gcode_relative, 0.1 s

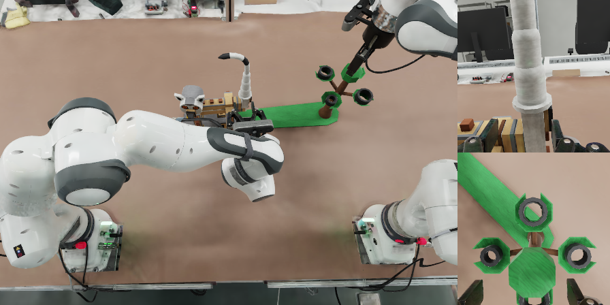R 455 -385 323, 0 3 -100, 77 -64 -2, 86. L 399 -34 183, 98 11 -18, 10 -99 -6, 57. Camera -94 18 1032, 35 1 -94, -1 -100 -1

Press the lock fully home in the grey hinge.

T1 G91 G1 X0.0 Y0.0 Z0.0 A0.0 B0.0 C0.0 S86.0
T2 G91 G1 X0.0 Y0.0 Z0.0 A0.1 B0.2 C0.1 S56.1
